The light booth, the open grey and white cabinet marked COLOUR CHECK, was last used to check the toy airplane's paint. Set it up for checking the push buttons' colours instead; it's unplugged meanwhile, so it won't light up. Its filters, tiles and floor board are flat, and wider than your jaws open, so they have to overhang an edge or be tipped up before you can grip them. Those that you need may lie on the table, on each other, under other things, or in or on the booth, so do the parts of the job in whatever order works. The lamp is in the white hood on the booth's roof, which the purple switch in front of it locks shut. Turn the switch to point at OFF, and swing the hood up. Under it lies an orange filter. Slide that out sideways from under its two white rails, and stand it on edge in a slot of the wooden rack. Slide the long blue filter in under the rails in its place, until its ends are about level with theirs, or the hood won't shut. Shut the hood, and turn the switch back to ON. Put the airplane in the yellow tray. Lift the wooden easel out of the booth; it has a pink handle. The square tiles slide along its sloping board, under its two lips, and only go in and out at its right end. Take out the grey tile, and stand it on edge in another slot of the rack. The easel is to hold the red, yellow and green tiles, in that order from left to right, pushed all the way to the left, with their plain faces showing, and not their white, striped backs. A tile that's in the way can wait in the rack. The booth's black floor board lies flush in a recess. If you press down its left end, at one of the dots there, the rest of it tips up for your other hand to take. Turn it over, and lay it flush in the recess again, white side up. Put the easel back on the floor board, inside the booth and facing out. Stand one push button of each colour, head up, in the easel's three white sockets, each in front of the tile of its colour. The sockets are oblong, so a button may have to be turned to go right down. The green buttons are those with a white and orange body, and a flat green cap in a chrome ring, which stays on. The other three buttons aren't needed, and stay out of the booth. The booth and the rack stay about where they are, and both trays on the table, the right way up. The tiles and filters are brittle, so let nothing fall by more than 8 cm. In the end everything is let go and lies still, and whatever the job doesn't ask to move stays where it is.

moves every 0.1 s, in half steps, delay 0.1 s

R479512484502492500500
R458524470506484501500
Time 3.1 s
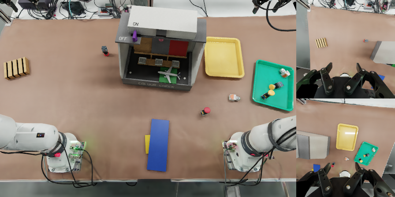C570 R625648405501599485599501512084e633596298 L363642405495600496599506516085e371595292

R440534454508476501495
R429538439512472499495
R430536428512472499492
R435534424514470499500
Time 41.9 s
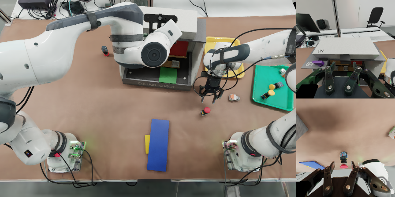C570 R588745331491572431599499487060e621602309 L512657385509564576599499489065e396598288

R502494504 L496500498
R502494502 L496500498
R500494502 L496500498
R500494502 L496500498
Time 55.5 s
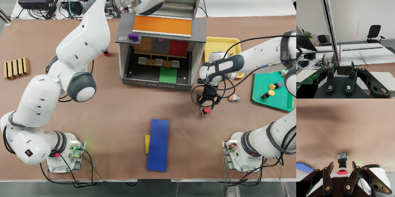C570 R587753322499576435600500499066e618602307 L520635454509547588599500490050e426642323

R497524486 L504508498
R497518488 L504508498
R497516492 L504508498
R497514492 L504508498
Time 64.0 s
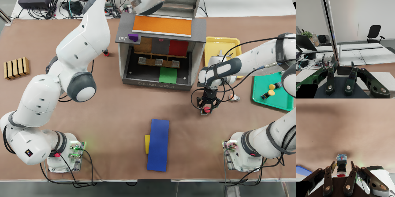C570 R587756320498576436600500497056e617602308 L520635454509547588599499490050e426642323

R502496496 L504508498
R505500494 L504508498
R505502494 L504508498
R502502496 L504508498
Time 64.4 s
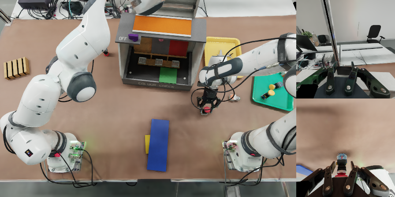C570 R587756319498576436600500497056e618602307 L520635454509547588599499490050e426642323

L504508498
L504508498
L504508498
L504508498
L504508498
L504508498
L504508498
L504508498
L504508498
L504508498
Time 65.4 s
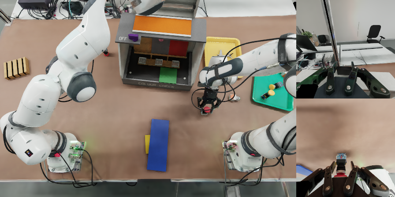C570 R587756319498577436600499497056e618601307 L520635454509547588599499490050e426642323

L504508498
L504508498
R496502504500502500500 L504508498
R493500509500506500500 L504508498
R493500509 L504508498
R493500507500504500460 L504508498
R491500505500504500460 L504508498
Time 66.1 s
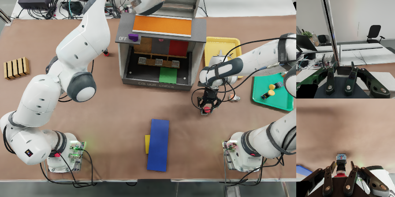C570 R588756320498577436600500496054e618601307 L520635454509547588599499490050e426642323

R491500505498504500460 L504508498
R492500503498504500462 L504508498
R492500503498504500465 L504508498
R492500503498504500465 L504508498
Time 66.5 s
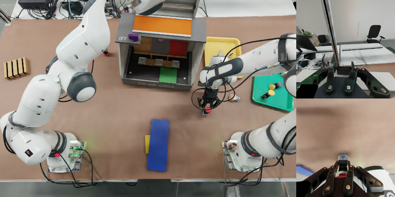C570 R587756320498577436600500496034e618601307 L520635454509547588599499490050e426642323

R492500503498504500465 L504508498
R492500503 L504508498
R494500501 L504508498
R496500500 L504508498
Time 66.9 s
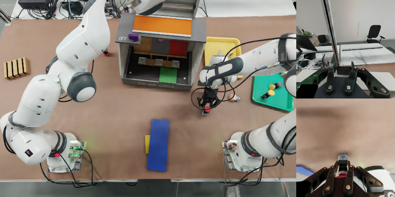C570 R587756321497577437600500494034e618601307 L520635454509547588599499490050e426642323

L504508498
L504508498
L504508498
L504508498
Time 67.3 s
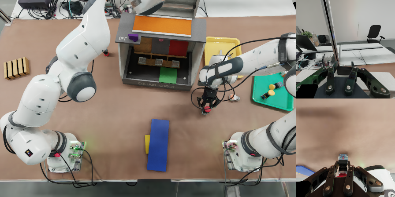C570 R586755321497577436600500494034e618602307 L520635454509547588599499490050e426642323

L504508498
L504508498
L504508498
L504508498
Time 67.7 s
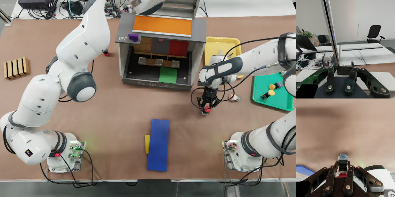C570 R586756320497577436600499494034e618602307 L520635454509547588599499490050e426642323

L504508498
L504508498
L504508498
L504508498
L504508498
L504508498
L504508498500502502516
L504508498500502502516
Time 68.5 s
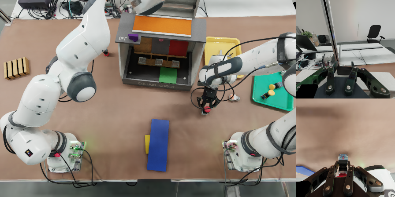C570 R586756321497577436600499494034e617602308 L520635454509547588599499490050e426642323

L504508498500502502516
L502506500500502504511
L489498507501502506500
L489494507e494494501
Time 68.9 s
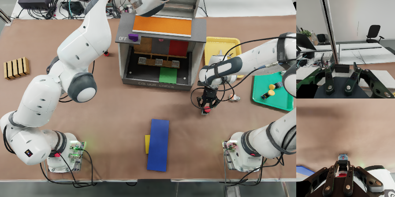C570 R586756321497577436600499494034e617602308 L522636453510547587599498489066e427643323

L489494507
L489494507
L489494507
L489494507
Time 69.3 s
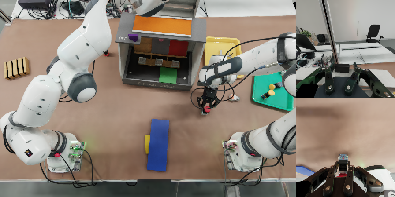C570 R586756321497577436600499494034e617602308 L522636453511548587599499489066e427643323

L489492507
R501474490 L492492503
R502450482 L494492501
R495430467502494500490 L496484482
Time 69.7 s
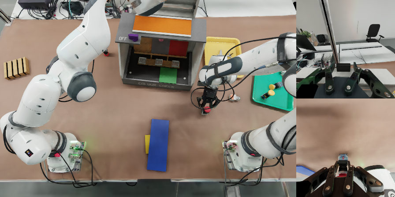C570 R586755320497576435600499494034e618601306 L521636454511548587599500488066e426641323

R490416455504490500490 L495478465
R482430432506478497490 L491472449
R476448413507470495490 L485468440
R469468403507460493490 L481474442
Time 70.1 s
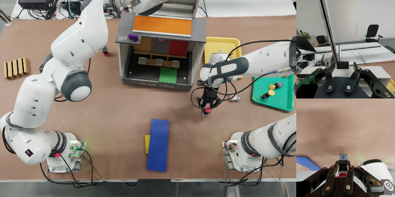C570 R583745314500575434600501502034e620598298 L521632449512547588599501486066e423634320

R469480403507456491490 L481480448
R469484415507454491490 L485492467
R472484429507454491490 L490502481
R471482443507452493490 L493506493500494496500
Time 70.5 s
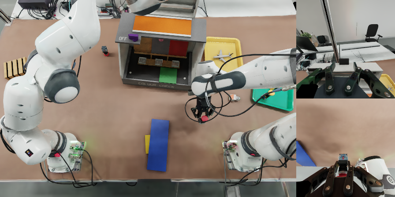C570 R575742298518575436597499526034e617596291 L520629443511548587599502486066e419624316

R466480457507450493490 L496506500500494496500
R457478468507448493490 L496502504502496496500
R450480475505446490490 L496498504502496496500
R443484485505444490490 L496498504502496496500
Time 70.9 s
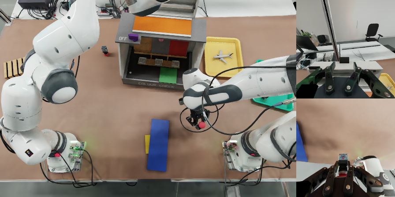C570 R569738292535576445587496550034e614597289 L520630443511548587599501487066e418623316

R438490494503444490490 L496496504
R439496505501448490490 L496496502
R443500511501452490490
R442500521501452490490
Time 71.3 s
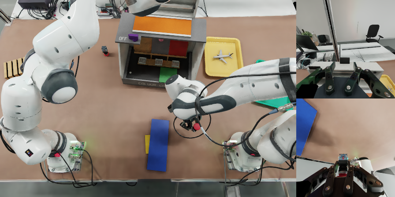C570 R562735291550575457571493570034e607599291 L519630443510547588599500488066e418623316

R439498529501450490490
R439496535501450492490
R437496536501450494490
R436496544499448494490
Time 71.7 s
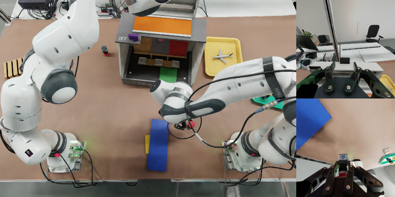C570 R554733296562573470553490584034e600604295 L519630443510547588599500488066e418623315

R435496548499446494490
R435496554499446494490
R433496558499448494490
R432496562499450494490
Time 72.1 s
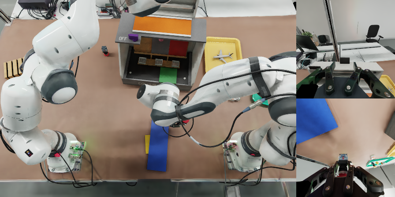C570 R547730304569571486530489595034e593609298 L519630443510547588599500488066e418623315

R434496564499450494490
R432496568499450494490
R431496572499448494490
R431496572499450494490
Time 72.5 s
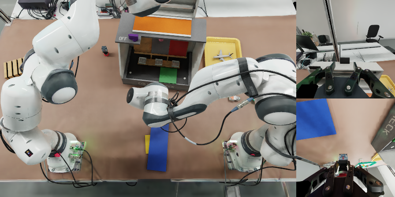C570 R539728314572569503507489599034e587613299 L519630443510547588599500488066e418623315

R433496570499452494490
R433496574499452494490
R431496576501450494490
R433494576501452494490
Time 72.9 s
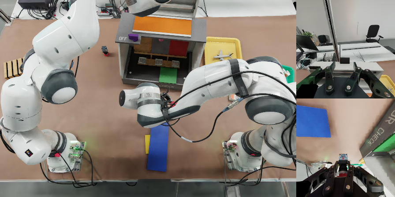C570 R531727326571568519484490598034e583617300 L519630443510547588599500488066e418623315

R435494575501454494490
R435494577501454494490
R435494579501454494490
R433494580501454494490
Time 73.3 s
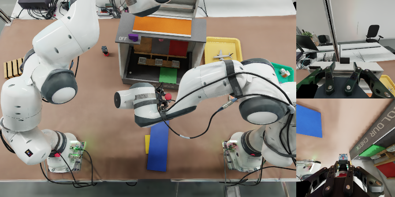C570 R525725336568567531466490594034e581620301 L519630443510547588599500488066e418623315

R433494578501454494490
R431496578501452494490
R427498578500452496490
R425498580500450496490
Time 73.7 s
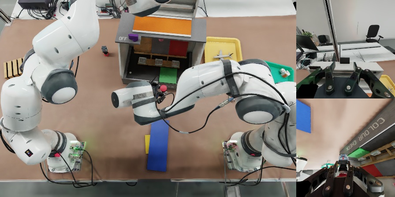C570 R517722349561564546445492583034e579622301 L519630443510547588599500488066e418623315

R425498580500450496490
R425498578500450496490
R427498574500452496490
R427498576498450496490
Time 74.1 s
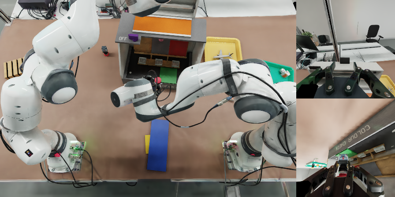C570 R509720361551563559428494569034e579622302 L519630443510547588599500488066e418623315

R425496578498448496490
R427496574498450496490
R429496570498452496490
R428494568500448496490
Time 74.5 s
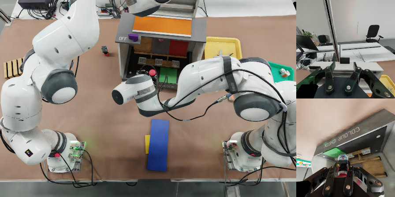C570 R501719372538563568415496552034e580622304 L519630443510547588599500488066e418623315

R422492567501444494490
R420490567501442494490
R420490563499440494490
R432502564499446494490
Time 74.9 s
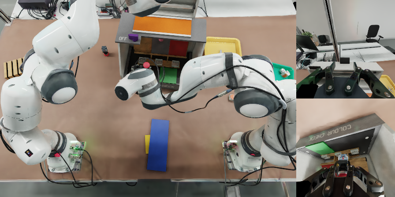C570 R491717384521562575404498529034e582622307 L519630443510547588599500488066e418623315

R444512561500454496490
R460516543500466496490
R471528532500476496490
R478536522500484498490
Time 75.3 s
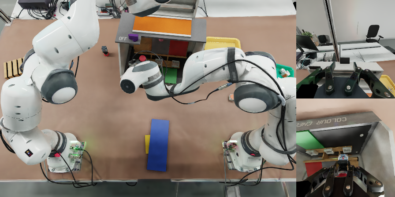C570 R489718392513562577401500517034e583623310 L519630443510547588599500488066e418623315

R476536520500486498490
R474532516502488500490
R472528518502488500490
R473524516502490502490
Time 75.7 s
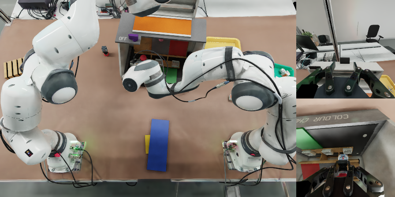C570 R489721395513562578401501516034e583625312 L519630443510547588599500488066e418623315

R471522513500490502490
R471522513500490502490
R471520513500490502490
R473522516502490502490
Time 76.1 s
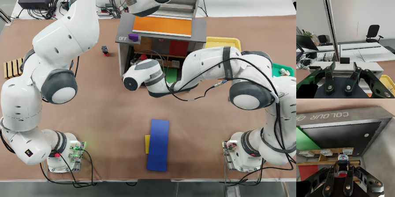C570 R490723397513562577401500516034e582626313 L519630443510547588599500489066e418623315

R471518511502488502490
R471516505502488502490
R470512501500490502490
R470510499500490502490
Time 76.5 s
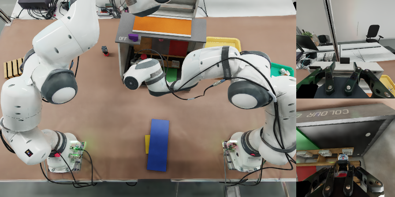C570 R490724399513562577401500516034e582627314 L519630443510547588599500489066e418623315

R470508497500490502490
R472510498500490500490
R476510498500492500490
R482508498
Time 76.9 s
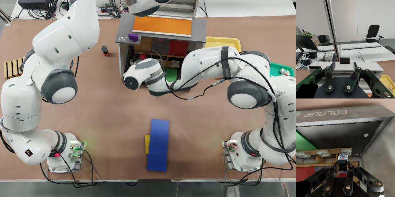C570 R488725399510562578401500513034e582627314 L519630443510547588599500489066e418623315

R488502497
R492498497
R496496496
R500496498
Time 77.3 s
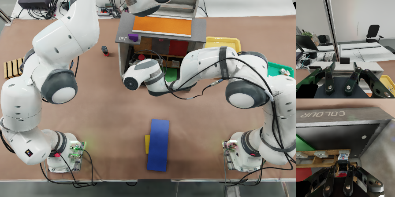C570 R486726399509562578401500512034e581629314 L519630443510547588599500489066e418623315

R502498498
R504498498
R504498498
R504498498
R504498498
R504498498
R504498498
R504498498
R505500510
R504502522
R504502522
R501504530502498500490
R499508532
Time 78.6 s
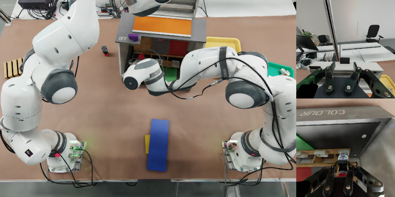C570 R486725400509561578401500512034e581629315 L519630443510547588599500489066e418623315

R497510532
R494512528
R492516523
R490520519
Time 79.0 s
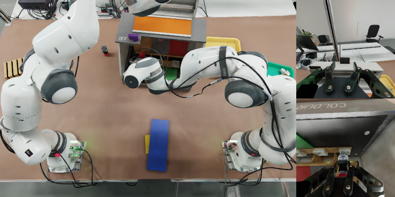C570 R487725403510561579401501512034e581630315 L519630443510547588599500489066e418623315

R491524515
R489526513
R489522513
R489516513
